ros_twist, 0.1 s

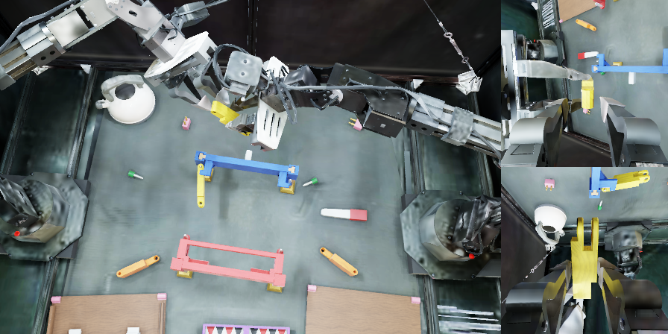R 138 25 302, 10 71 -70, -99 13 -2, 25. L 150 54 330, -31 -66 -69, 11 69 -71, 35. Camera -184 -12 924, 35 0 -94, 4 -100 1

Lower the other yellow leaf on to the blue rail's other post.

right_twist: {linear: {x: 0.000, y: 0.000, z: 0.000}, angular: {x: 0.00, y: 0.00, z: 0.00}}
right_gripper: {position: 0.000}
left_twist: {linear: {x: 0.005, y: -0.002, z: -0.001}, angular: {x: 0.00, y: 0.00, z: 0.00}}
left_gripper: {position: 0.036}
